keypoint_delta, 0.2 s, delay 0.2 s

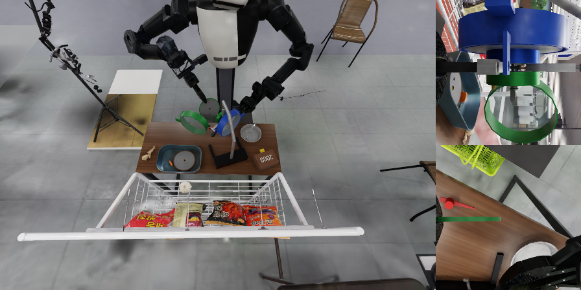R -76 739 658, 46 85 -26, 40 -46 -80, 5. L 78 784 567, -71 5 -70, -70 0 71, 11. Camera 953, 0 89 46, 100 0 0

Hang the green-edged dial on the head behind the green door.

R519439388497498595501514604 L500500500508500492492500508
